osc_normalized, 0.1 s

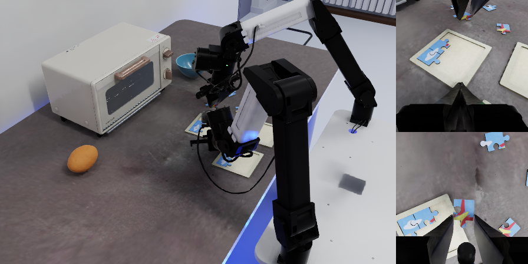R 409 -82 49, 25 -12 -96, -34 -94 2, 28. L 334 34 15, 50 -65 -57, -80 -61 0, 0. Camera -95 876 758, 40 -69 -61, -86 -51 0

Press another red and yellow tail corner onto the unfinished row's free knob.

[0.001, 0.043, -0.020, 0.025, 0.041, 0.157, 0.60, 0.000, 0.000, 0.000, 0.000, 0.000, 0.000, 0.99]
